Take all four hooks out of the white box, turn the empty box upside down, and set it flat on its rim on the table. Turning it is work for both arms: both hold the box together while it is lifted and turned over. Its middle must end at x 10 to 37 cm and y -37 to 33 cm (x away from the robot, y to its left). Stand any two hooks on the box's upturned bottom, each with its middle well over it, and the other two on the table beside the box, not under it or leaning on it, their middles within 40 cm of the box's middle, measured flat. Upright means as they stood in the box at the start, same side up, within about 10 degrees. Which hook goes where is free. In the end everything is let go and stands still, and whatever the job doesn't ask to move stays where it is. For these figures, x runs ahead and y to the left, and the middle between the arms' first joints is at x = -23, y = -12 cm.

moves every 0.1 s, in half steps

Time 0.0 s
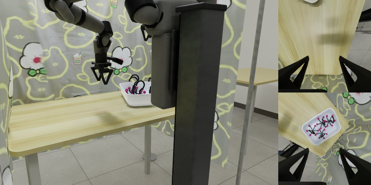C515 R511501573487597522531483593089e584431533 L453552512500600502551502414089e433466438

R502514501500488496462 L506504518502514501460
R504526505504474490462 L507504537503528502460
R510542504502464485476 L519510554503544502464
R513552506502458482500e503514511 L520508566506552506485
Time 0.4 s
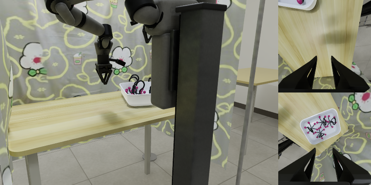C515 R511507573489597522509479597049e585434536 L455555519500600504532503405040e433467441

R513554506502456482500e501506503 L523510570506556506500e499502551
R507550507503454483500 L523510570505556503500e501504552
R499542506505452484500 L518504574509556505500
R506548506504454482500 L520506574507554507500
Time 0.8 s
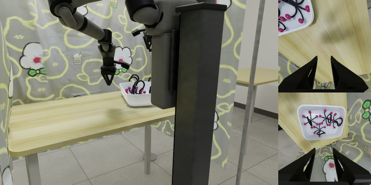C515 R513518574495598521475479594050e585435536 L460558530500600507493507400039e433469450

R501544506505452484500 L521508572506554506500
R499542509507450485500 L523508573505556503500
R502544508506452483500 L521508572507556504500
R502544508506452483500 L523510570506554506500
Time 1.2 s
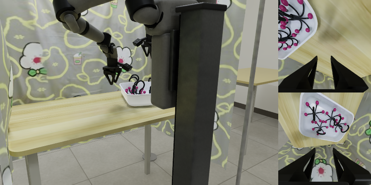C515 R514529574498598522441482579050e583435536 L463560544500599510456509411039e434474460

R503542511506452483500 L528510569504554505500
R504544512506454483500 L529510572505554503500
R503544511505454484500 L529510572507556504500
R501546510505452484500 L529510572508556502500
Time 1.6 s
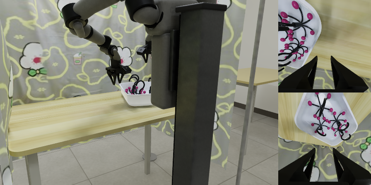C515 R515538576501597525416487553050e580436537 L467564556501599512425509434039e437479473

R505550510504454482500 L534510570506554501500
R505550508504456482500 L532508569506552501500
R501542506504460486500 L534508563506548501500
R500536507503466488500 L531506557506542499500
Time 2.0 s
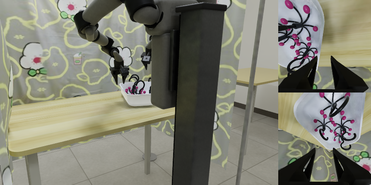C515 R516547577505596528403497526050e575438539 L471566568503599515407508464039e444483486

R499526509502474492500 L526504542503530499500
R499520506503480495500 L521502531503522499500
R500510504502490497500 L516498517501512498500
R500504504 L508496510
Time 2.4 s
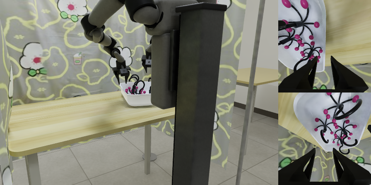C515 R516551577505595530401501515050e573439540 L473567572505599515403508477039e449485492

R497500505 L502496504
R497500505 L502496504
R497500505 L504496505
L504496505
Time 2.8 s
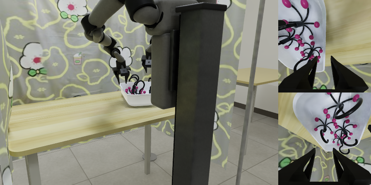C515 R516551578505595530401501515050e573439540 L473567573505599515403509476039e449485492

L502498504
hold
hold
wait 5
R500534500 L504532493
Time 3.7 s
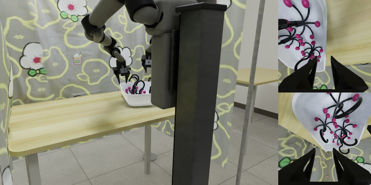C515 R516551578505595530401501514050e572440541 L474567573505599515403509477039e450486493

R499568497 L507566488500502500500
R500576493 L507576488
R504564493 L504564493
R502530501502500501460 L503530502503500499461
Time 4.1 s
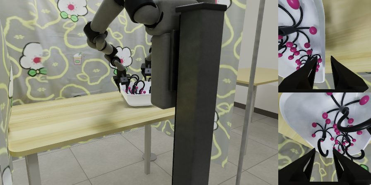C515 R515563577505596529401501514043e568447545 L474580571507599514403510478032e452492493

R502510504502502501460e507512504 L505508503503500499461
R503500502502502501464e511506502 L500498504502498501476
R504500500500502500484 L498498503502498501492
R507500500500502500493 L498498503502498501492
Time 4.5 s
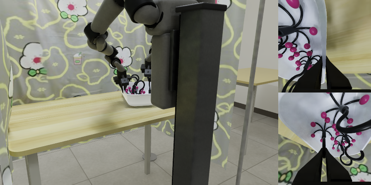C515 R515564577504595530401500513007e569449546 L475581571507599515403510478008e452493493

R506502501501502498493 L498498503502498501492
R504500500500502500493
R503470499
R503442499
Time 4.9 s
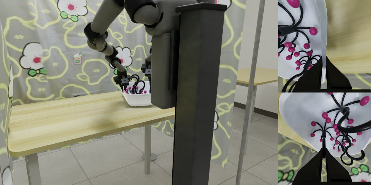C515 R516562577505595529401501514007e570447544 L475581571507599515403511477008e452493493

R499396506
R495368509
R492358509
R495364509
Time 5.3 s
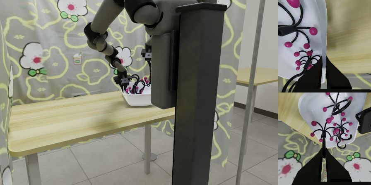C515 R516538577505595530401501514007e578434536 L475581571507599515403510477008e452493493

R498392503
R499414502
R500456500
R498482499
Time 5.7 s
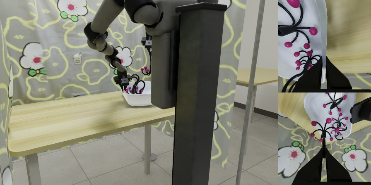C515 R516524578505595531401500515007e583429529 L475580571507599515403510477008e452493493

R498498496
R496500495
R498500496
R498498496
R498498496
hold
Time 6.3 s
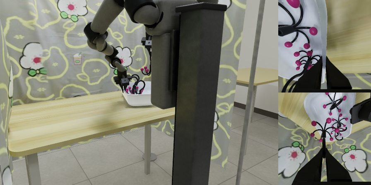C515 R516524578505595530401500515007e582429530 L475580571507599515403510477008e451493492

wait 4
R502506532 L494500480500494500492
R503514563 L487498459500486500492
R510526602 L476500429498476499492
R508534613 L467502409497470501492
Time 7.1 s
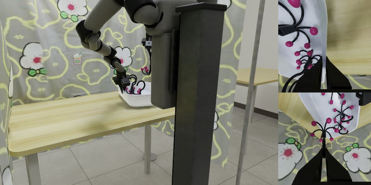C515 R517526592505595530401500515007e579433535 L474579562505598517407511466008e444491483

R505536621 L462502397497466501492
R505538621 L459504395499464502492
R508544617 L462504394499464502492
R509548616 L467506393498464499492
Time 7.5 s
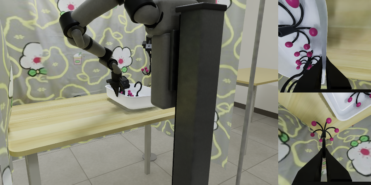C515 R518532617504595530401499515007e570445544 L468579542500598518418510444007e435486464

R506572600 L472506393498462499493
R504596585 L473506392498462499493
R502618546 L477506404497466498493
R497626517 L480506417497470498494
